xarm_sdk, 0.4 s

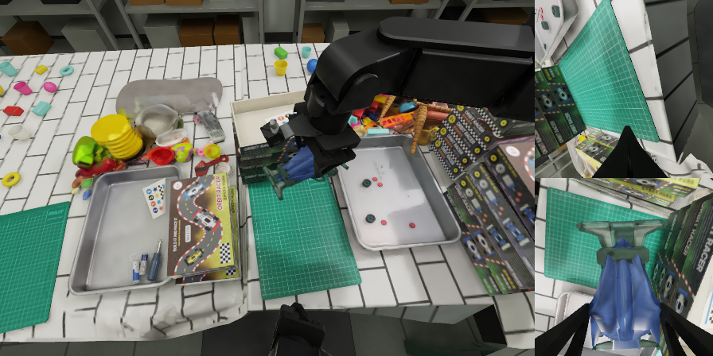R 470 -52 207, -6 13 -99, 93 37 -1, 68. L 231 -23 74, 64 -17 -75, -71 24 -66, 0. Base. Camera 218 24 567, 50 1 -86, 0 -100 -1
right.set_servo_cartesian([469.9, -51.7, 206.8, -179.5, -8.2, 111.9])
right.set_gripper_position(578)
left.set_servo_cartesian([230.8, -23.1, 73.6, -138.6, 2.0, -107.1])
left.set_gripper_position(0)
base.move(0.0, 0.0, 0.0)

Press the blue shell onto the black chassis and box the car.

right.set_servo_cartesian([547.2, -17.1, 239.6, -180.8, -8.3, 106.5])
right.set_gripper_position(465)
left.set_servo_cartesian([234.9, -27.7, 84.1, -137.6, 0.7, -106.4])
